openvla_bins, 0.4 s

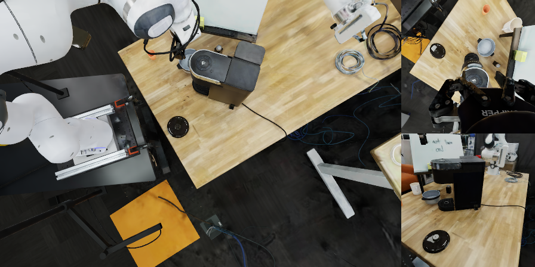R -57 -328 763, 5 8 100, 27 -96 6, 77. Camera 1126, 0 -7 -100

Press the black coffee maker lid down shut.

128 128 128 127 128 128 255
